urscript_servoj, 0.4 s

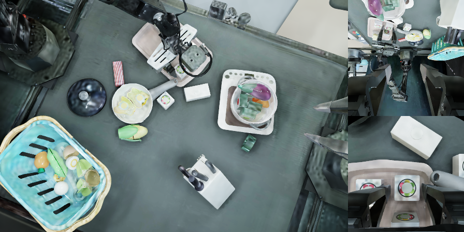R joints 21 15 25 -28 36 67, -105 -54 24, 15 35 -92, 92 -40 0, 45. L joints -10 -61 47 12 50 -14, -5 241 287, 0 -82 -57, 100 0 -1, 46. Camera 153 38 757, -16 -8 -98, -37 93 -1
servoj([0.3666, 0.2651, 0.4344, -0.4899, 0.6246, 1.1626]) # right
rq_move(77) # right
servoj([-0.1828, -1.0694, 0.8171, 0.2011, 0.8741, -0.2451]) # left
rq_move(74) # left

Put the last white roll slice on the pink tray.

servoj([0.3648, 0.2388, 0.4162, -0.4577, 0.6689, 1.1206]) # right
rq_move(74) # right
servoj([-0.1793, -1.0300, 0.8280, 0.1989, 0.8744, -0.2372]) # left
rq_move(73) # left
